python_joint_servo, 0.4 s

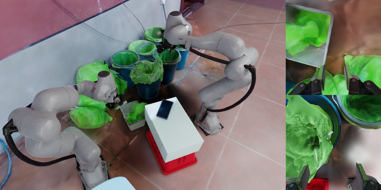R joints 3 -32 18 -125 6 105 21, 402 -292 454, 20 0 -98, -2 -100 0, 88. L joints -64 -34 16 -158 8 132 112, 243 182 241, 3 -14 -99, -24 96 -14, 40. Camera -581 374 1236, 62 -30 -72, -44 -90 0
right.servo_j([0.057, -0.552, 0.317, -2.182, 0.100, 1.838, 0.359])
right.gripper.move(0.088)
left.servo_j([-1.119, -0.596, 0.283, -2.760, 0.136, 2.308, 1.950])
left.gripper.move(0.040)

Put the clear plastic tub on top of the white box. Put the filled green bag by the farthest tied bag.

left.servo_j([-1.178, -0.523, 0.299, -2.727, 0.158, 2.350, 2.081])
